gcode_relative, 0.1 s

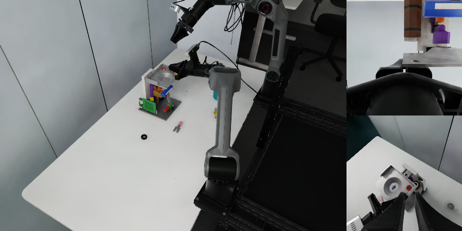R 433 -161 307, 37 63 -68, 70 -67 -24, 15. L 418 -116 194, 98 2 -20, -2 100 0, 4. Camera -106 758 851, 37 -63 -69, -86 -51 0

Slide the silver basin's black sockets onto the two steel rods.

T1 G91 G1 X0.0 Y0.0 Z0.0 A0.0 B0.0 C0.0 S15.6
T2 G91 G1 X0.3 Y-0.5 Z0.5 A0.0 B0.0 C0.0 S0.0
